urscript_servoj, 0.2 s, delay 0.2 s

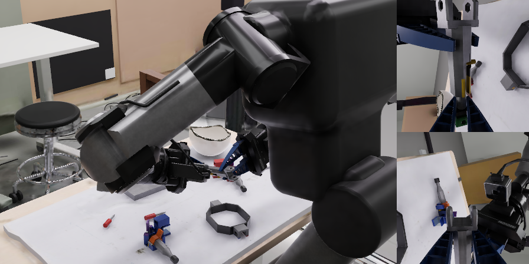R joints -10 -53 45 -105 56 -38 -91, 230 -1 153, 7 95 -31, 23 29 93, 22. L joints -35 49 -58 -84 -41 -49 93, 300 10 139, -9 -93 -36, -22 37 -90, 12. Camera -554 884 768, 65 -65 -40, -71 -70 0
servoj([-0.1672, -0.9180, 0.7772, -1.8299, 0.9693, -0.6670, -1.5808]) # right
rq_move(200) # right
servoj([-0.6137, 0.8563, -1.0167, -1.4596, -0.7173, -0.8475, 1.6312]) # left
rq_move(226) # left

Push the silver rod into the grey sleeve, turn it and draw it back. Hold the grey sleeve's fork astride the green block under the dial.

servoj([-0.0399, -0.7165, 0.6373, -1.5833, 0.7781, -0.9071, -1.8708]) # right
rq_move(255) # right
servoj([-0.4812, 0.6905, -0.8843, -1.1890, -0.5706, -1.0656, 1.8946]) # left
rq_move(255) # left
